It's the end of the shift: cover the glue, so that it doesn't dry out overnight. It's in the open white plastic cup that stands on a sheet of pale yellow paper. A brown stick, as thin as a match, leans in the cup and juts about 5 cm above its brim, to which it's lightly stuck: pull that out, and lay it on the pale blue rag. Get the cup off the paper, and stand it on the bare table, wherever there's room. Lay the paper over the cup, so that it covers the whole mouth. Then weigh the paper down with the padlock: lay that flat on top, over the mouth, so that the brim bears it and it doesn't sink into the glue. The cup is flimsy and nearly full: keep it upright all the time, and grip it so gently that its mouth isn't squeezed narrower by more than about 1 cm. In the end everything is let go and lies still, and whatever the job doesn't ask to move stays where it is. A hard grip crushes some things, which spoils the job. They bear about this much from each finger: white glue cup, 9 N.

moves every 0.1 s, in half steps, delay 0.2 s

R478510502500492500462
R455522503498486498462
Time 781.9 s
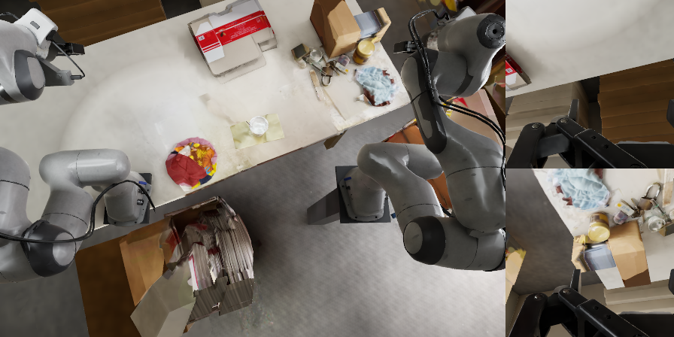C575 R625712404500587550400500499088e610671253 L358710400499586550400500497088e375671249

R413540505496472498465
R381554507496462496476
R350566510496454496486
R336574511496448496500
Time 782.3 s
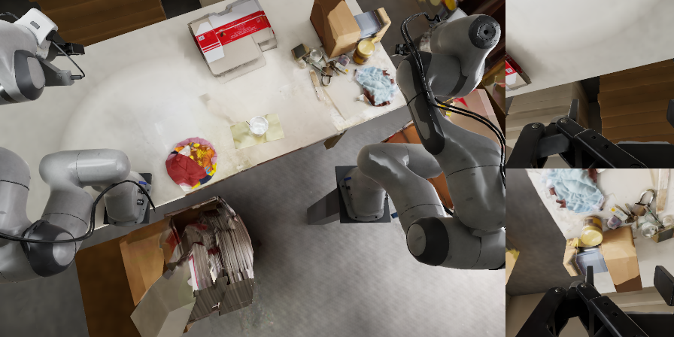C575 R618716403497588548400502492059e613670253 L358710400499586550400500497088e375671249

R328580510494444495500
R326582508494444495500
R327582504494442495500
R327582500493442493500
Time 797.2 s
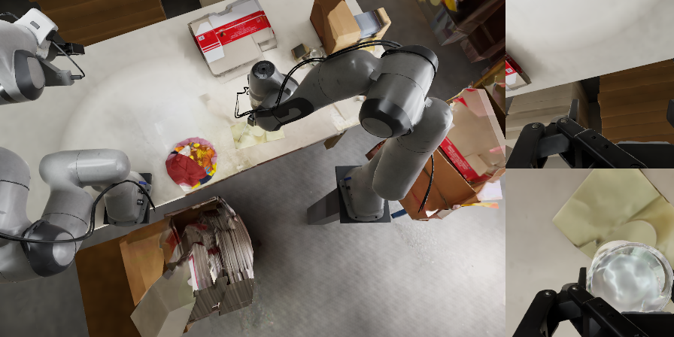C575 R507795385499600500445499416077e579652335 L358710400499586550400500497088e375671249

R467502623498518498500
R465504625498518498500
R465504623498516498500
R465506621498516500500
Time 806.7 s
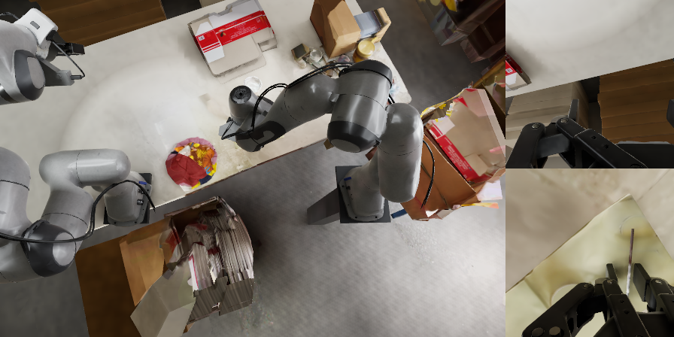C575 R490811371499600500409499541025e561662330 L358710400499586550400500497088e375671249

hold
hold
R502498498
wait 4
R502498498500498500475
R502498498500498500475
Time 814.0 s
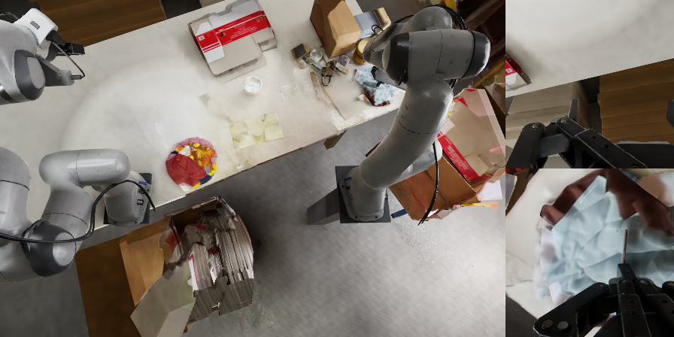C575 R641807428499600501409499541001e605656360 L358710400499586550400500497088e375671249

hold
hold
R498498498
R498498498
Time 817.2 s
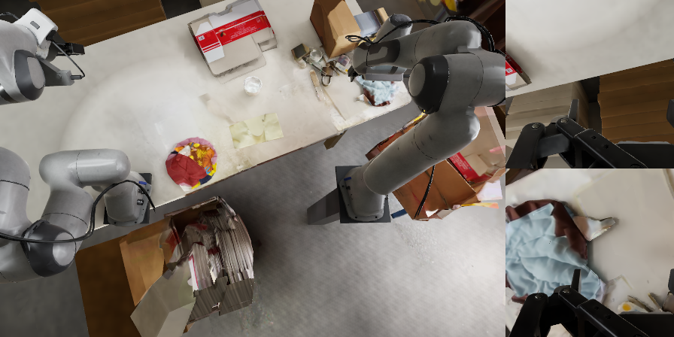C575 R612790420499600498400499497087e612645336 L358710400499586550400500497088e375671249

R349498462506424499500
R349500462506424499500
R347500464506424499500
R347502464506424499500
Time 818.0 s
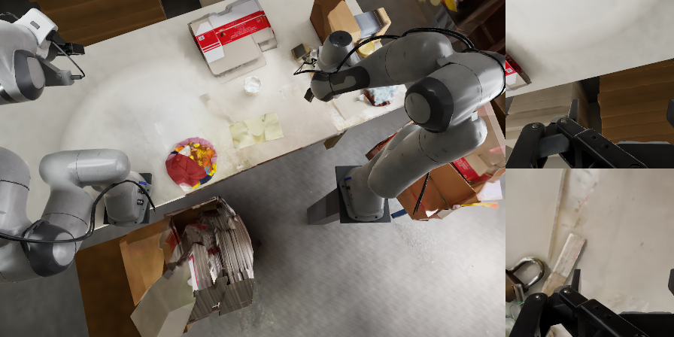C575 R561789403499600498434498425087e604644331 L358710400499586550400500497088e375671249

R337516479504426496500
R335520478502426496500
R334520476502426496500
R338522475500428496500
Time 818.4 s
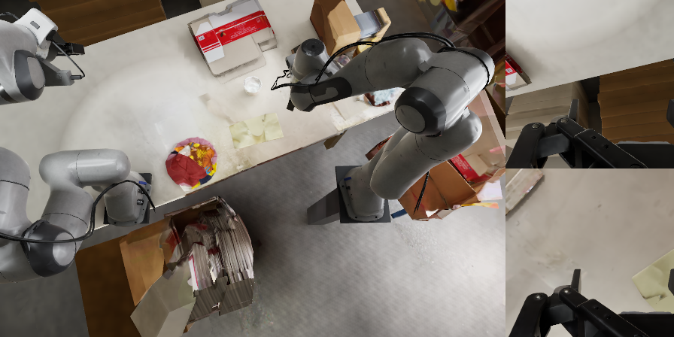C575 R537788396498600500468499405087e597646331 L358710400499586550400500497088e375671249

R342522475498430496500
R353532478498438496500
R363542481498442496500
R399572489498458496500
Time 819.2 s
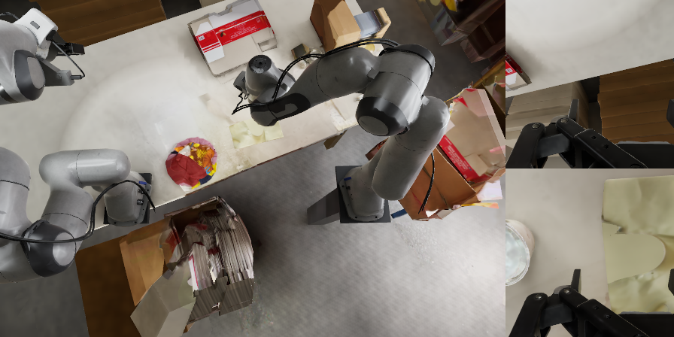C575 R504797387500600500523499403087e576654336 L358710400499586550400500497088e375671249

R479572512
R479548512
R479530510
R481520508
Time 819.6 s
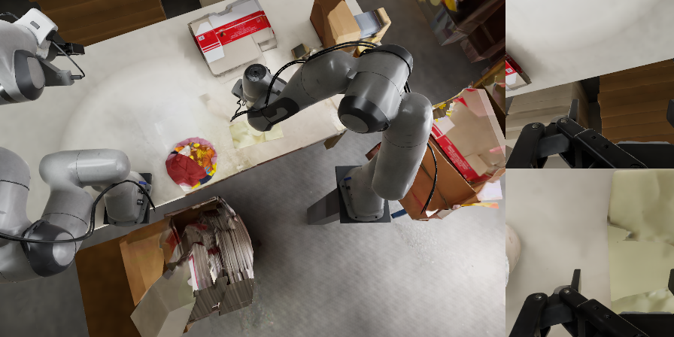C575 R503807387502600500524499403087e569659340 L358710400499586550400500497088e375671249

R483516508
R485516506
R487516507
R491514505
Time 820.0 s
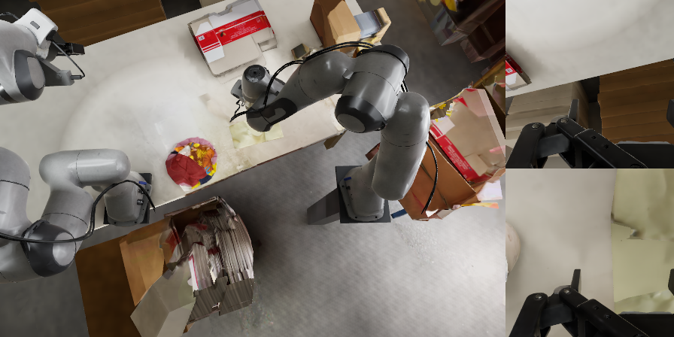C575 R502808388501600500524500403087e568660340 L358710400499586550400500497088e375671249

R496510504
R498504500
hold
R500496498
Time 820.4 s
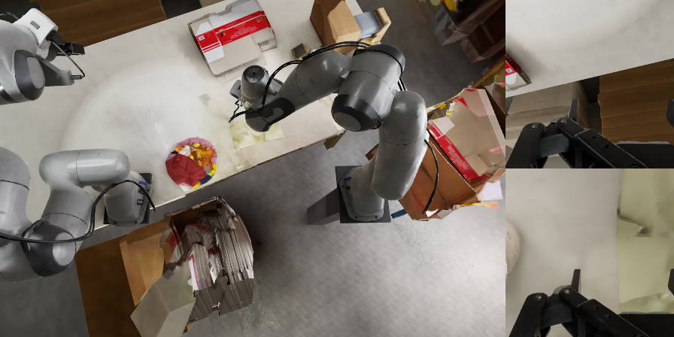C575 R501810388500600500524500403087e567662342 L358710400499586550400500497088e375671249

R502494498
R502496498
R502496498
R502496498
R502496498
R502496498
R502496498
R502496498
R502496498
R502496498
R504496498
R504498498
R504498496
R504500496
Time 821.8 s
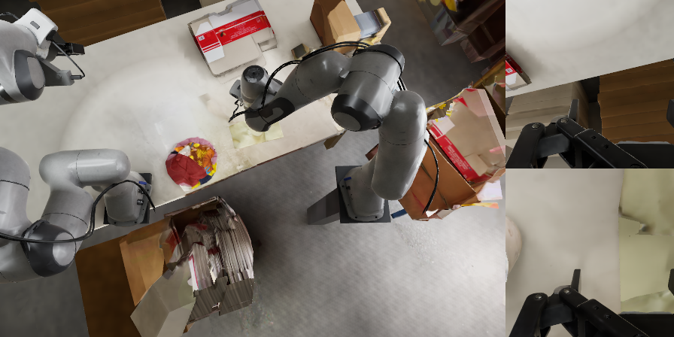C575 R500810389500600500524500403087e567662342 L358710400499586550400500497088e375671249

R504500496
R504500498
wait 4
R500500500500500500460
R500500500500500500460
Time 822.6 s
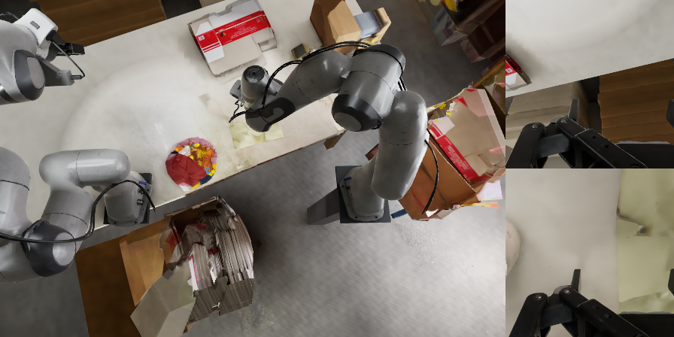C575 R501810388500600500524500403087e567661342 L358710400499586550400500497088e375671249

R500500500500500500460
R500500500500500500460
R500500500500500500460
R500500500500500500460
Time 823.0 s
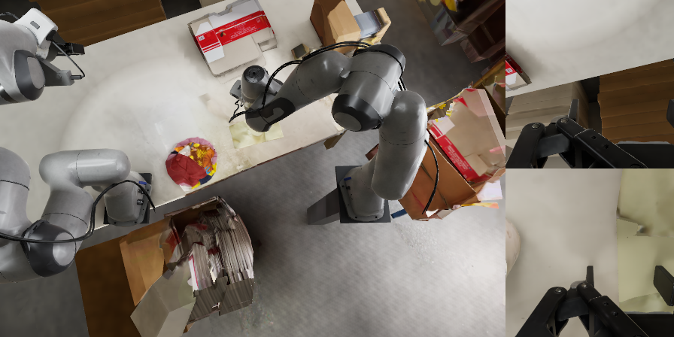C575 R501810388500600500524500403053e567661342 L358710400499586550400500497088e375671249

R500500500500500500460
R500500500500500500467
R500500500500500500478
R500500500500500500488
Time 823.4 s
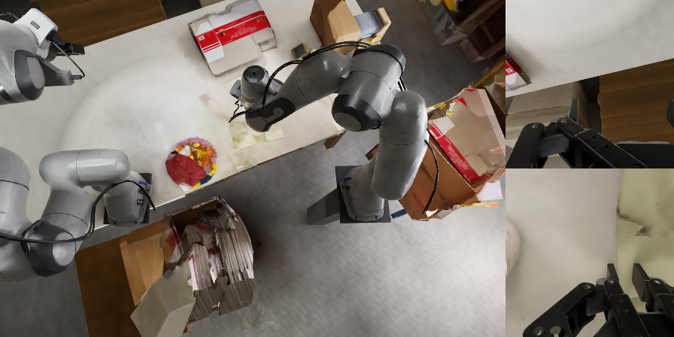C575 R501810388500600500524500403012e567661342 L358710400499586550400500497088e375671249

R500500500500500500491
R500500500500500500491
R500500500500500500491
hold
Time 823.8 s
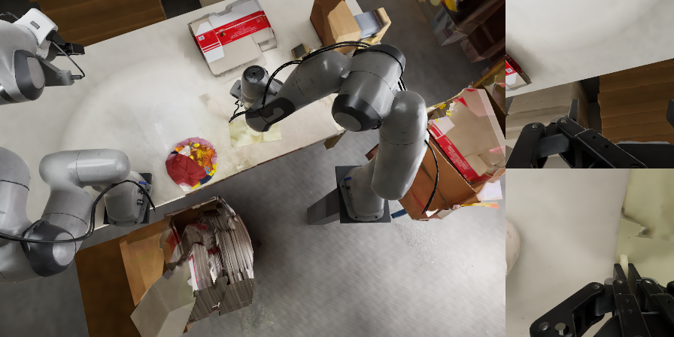C575 R501810388500600500524500403009e568660341 L358710400499586550400500497088e375671249

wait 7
R502476496
R503452494
R505412488
R506380483
R508356479
R513346475
R515354494
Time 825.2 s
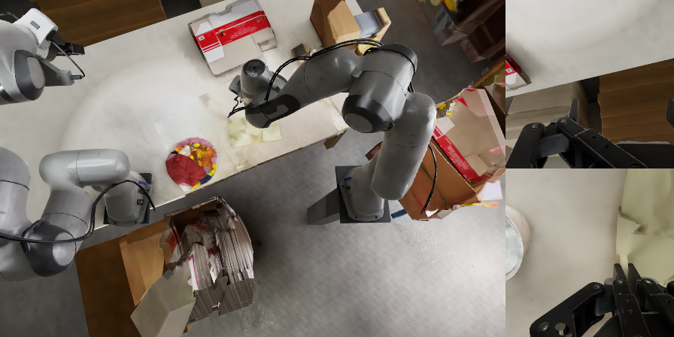C575 R500796387499600499524499403009e575655337 L358710400499586550400500497088e375671249

R517368512
R515416550
R513460584
R508494611502502496491
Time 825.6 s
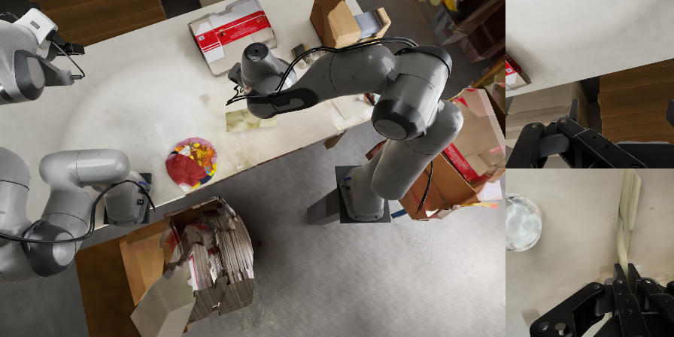C575 R501777386498600498525499403009e585649332 L358710400499586550400500497088e375671249

R503514623503500494491
R495524626503500494491
R487528625
R479536618
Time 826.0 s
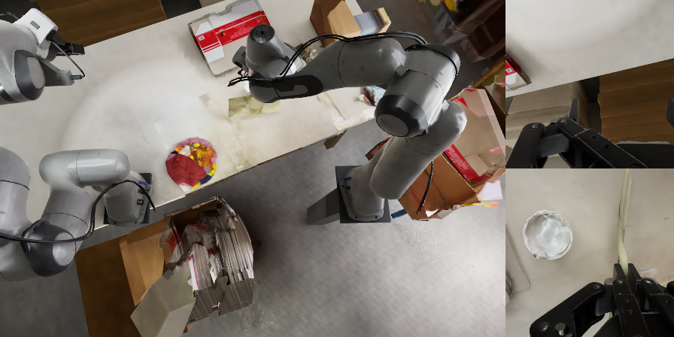C575 R504772398498600500523500403009e587649333 L358710400499586550400500497088e375671249

R476542612
R471552602
R468558593
R467562587
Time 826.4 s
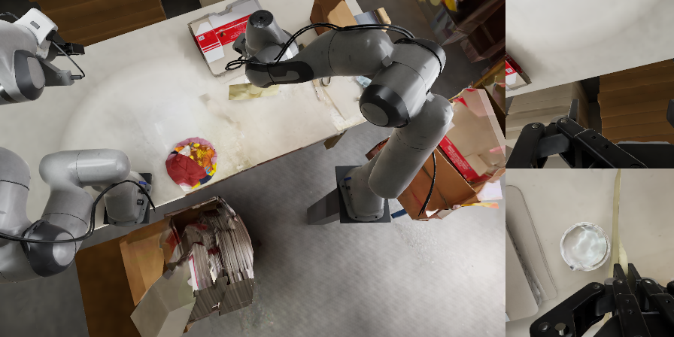C575 R504775413499600501523501403009e581653340 L358710400499586550400500497088e375671249

R465564583
R468566577
R468568571
R471568563
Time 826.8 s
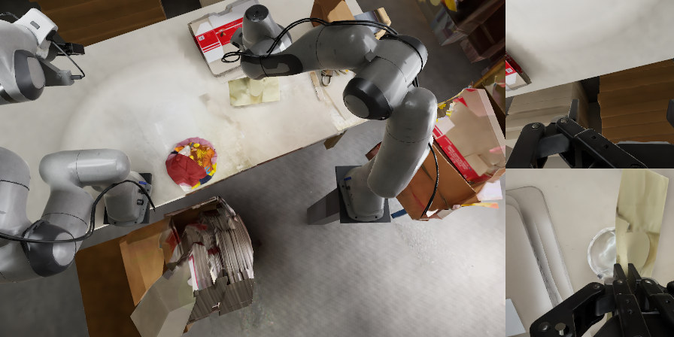C575 R502781423500600501523501403009e575659347 L358710400499586550400500497088e375671249

R472568559
R472560551
R473554545
R476540536
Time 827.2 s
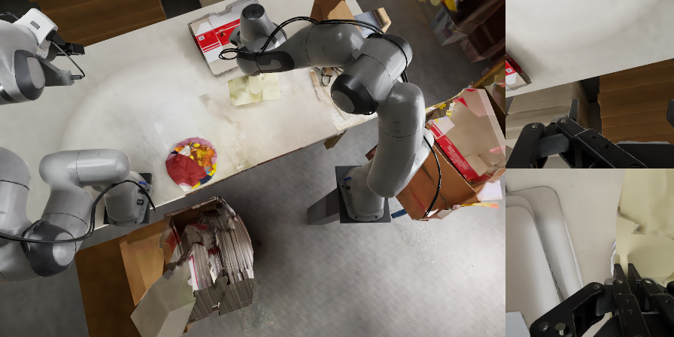C575 R500789430501600500523500403009e570665353 L358710400499586550400500497088e375671249

R477530526
R480522520
R482518516
R484518514
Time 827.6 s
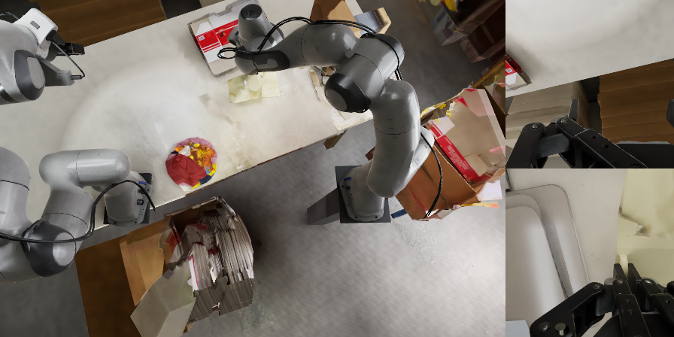C575 R499792434501600500523500403009e568669356 L358710400499586550400500497088e375671249

R487518513
R489518511
R493514509
R495508506
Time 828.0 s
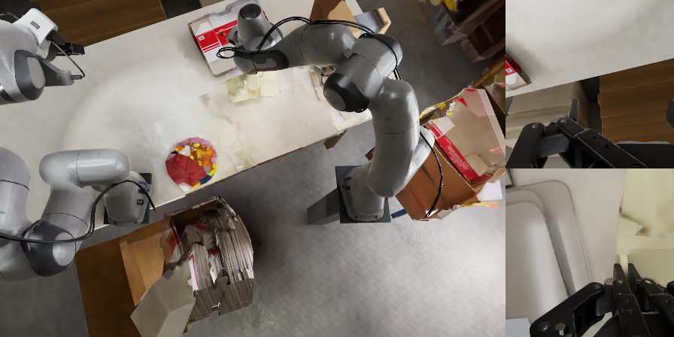C575 R498793434500600500523500403009e568670357 L358710400499586550400500497088e375671249

R498502502
hold
R500496498
R502496498
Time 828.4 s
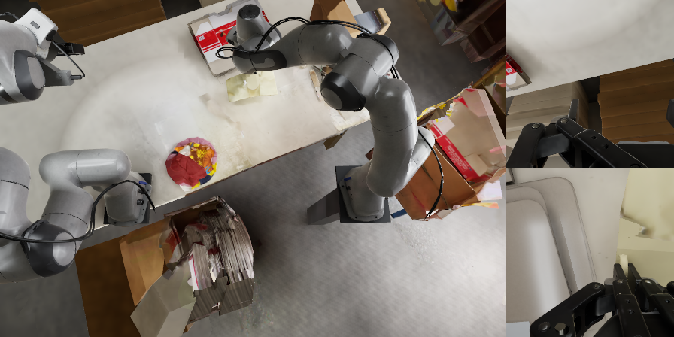C575 R497795436500600500523500403009e567672358 L358710400499586550400500497088e375671249

R502496496
R502496496
R502496496
R502496496
R502496496
R502496496
R502498496
R502498496
R502498496
R502498496
R504498496
R504500496
R504500496
R504500496
hold
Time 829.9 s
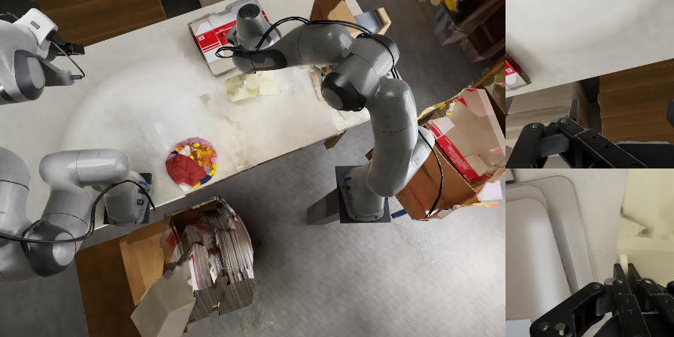C575 R497795436500600500523500403009e567671358 L358710400499586550400500497088e375671249

hold
hold
hold
hold
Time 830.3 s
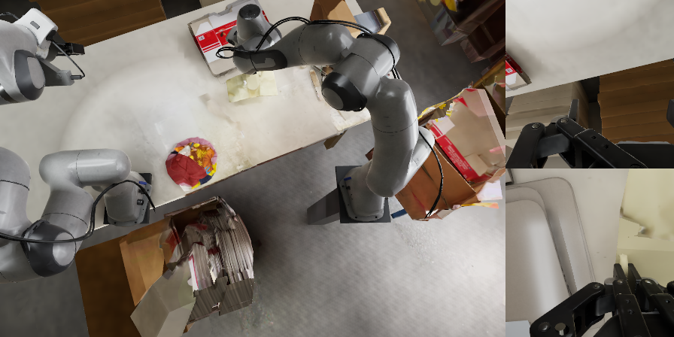C575 R497795435500600500523500403009e567671358 L358710400499586550400500497088e375671249

R498500502500500500540
R498500502500500500540
R498498502500500500540
R498498502500500500534
R500472502500500500525
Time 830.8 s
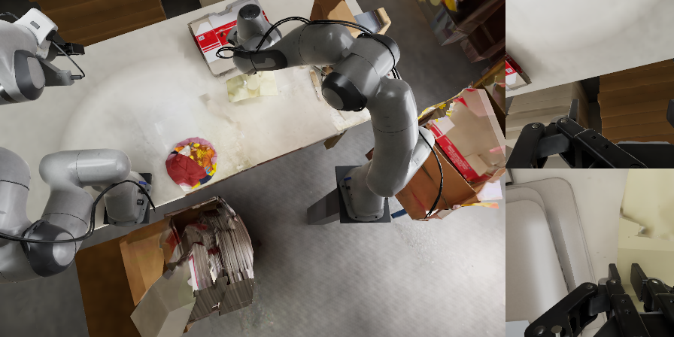C575 R498795435500600500523500403024e567671358 L358710400499586550400500497088e375671249

R500446502500500500515
R524430501500516500505
R548426501500532500500
R585450499498552498500
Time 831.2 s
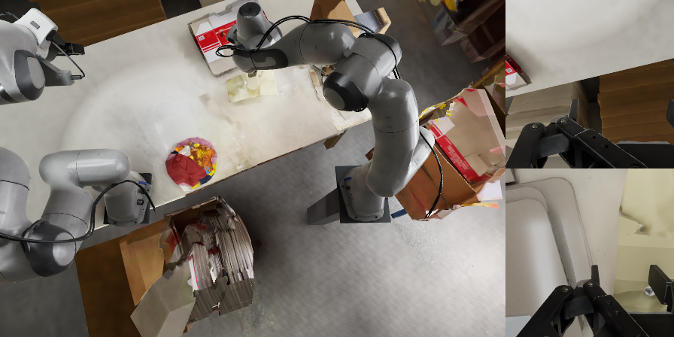C575 R497791435500600500523500403054e568669357 L358710400499586550400500497088e375671249

R611476496498566498500
R624496491498574500500
R626504491500578500500
R623506493502580502500
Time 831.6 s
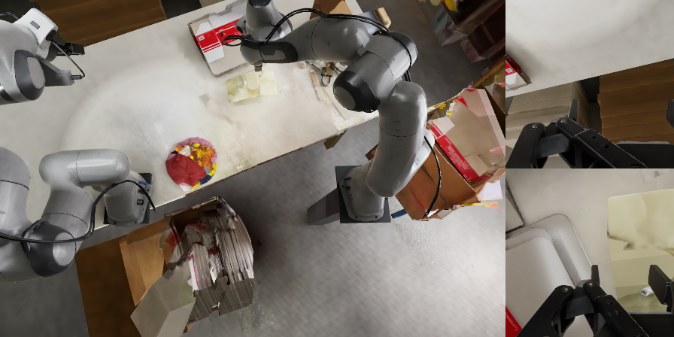C575 R510783436501600499495499400054e574663353 L358710400499586550400500497088e375671249

R621504493504580502500
R619502495504582502500
R617500494504582502500
R615500496506582503500
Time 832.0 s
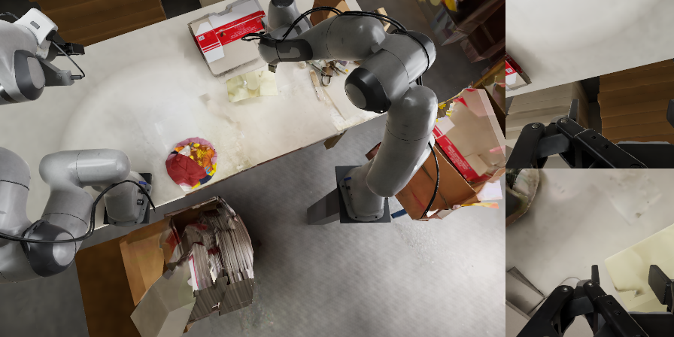C575 R527785436502600498461499408054e580658350 L358710400499586550400500497088e375671249

R615500496506580503500
R615500498506580503500
R615500498506580503500
R615498500506580503500
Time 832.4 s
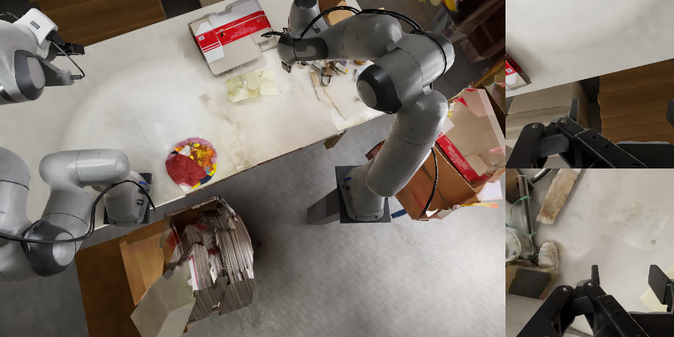C575 R545786435502600498428500431054e586654347 L358710400499586550400500497088e375671249

R614498502506580503500
R610498502506578503500
R608498503506578503500
R598500504506572503500
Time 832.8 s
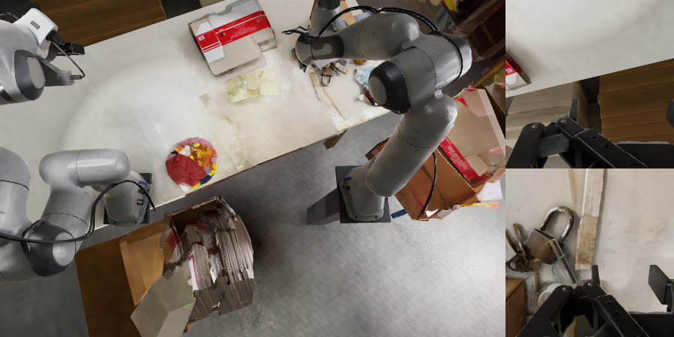C575 R563786434501600498407501464054e592651345 L358710400499586550400500497088e375671249

R590504506506566503500
R574524508506556501500
R563542509506548501500
R539560510506534501500
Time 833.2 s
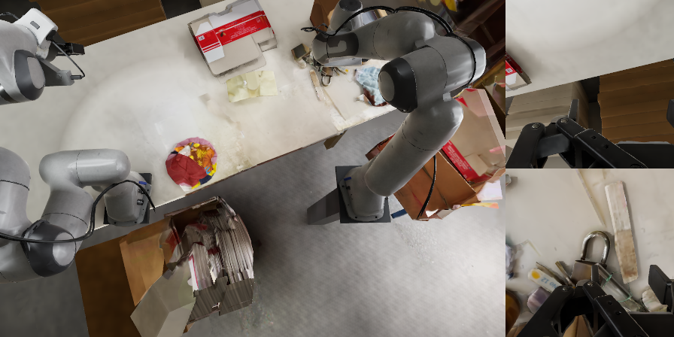C575 R579788433501600497400500499054e597649344 L358710400499586550400500497088e375671249

R523574514506520499500
R512570519504510496500
R504562521504504496500
R503542524
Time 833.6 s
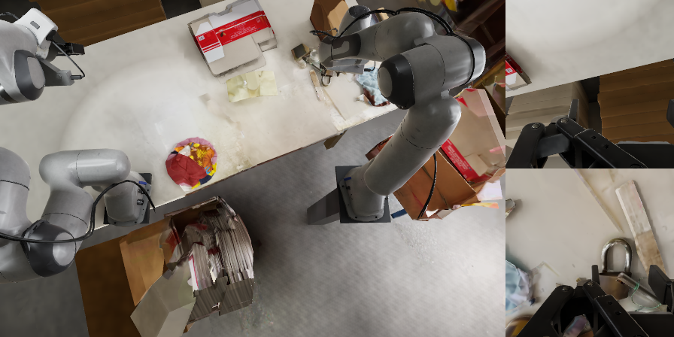C575 R585794432499600498401499515054e597650347 L358710400499586550400500497088e375671249

R503524526
R503512528
R503506528
R503504528
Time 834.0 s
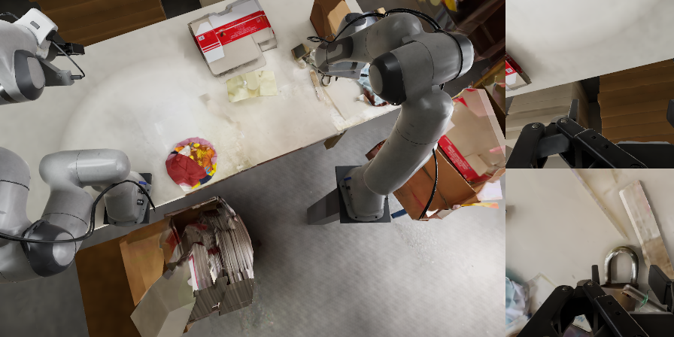C575 R585800431500600498401500517054e593653350 L358710400499586550400500497088e375671249

R501504528
R501506524
R502506516
R501506510
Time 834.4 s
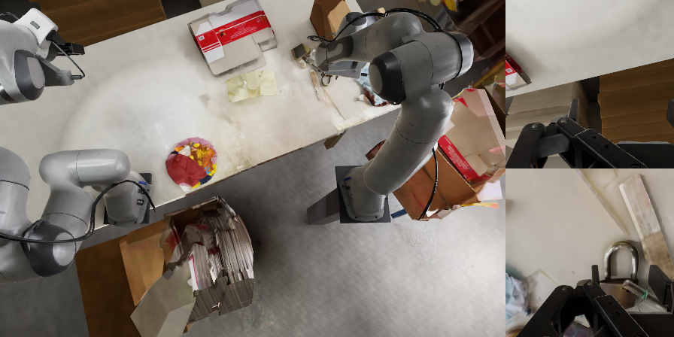C575 R585800433500600499401500517054e593653351 L358710400499586550400500497088e375671249

R500504504
hold
hold
hold
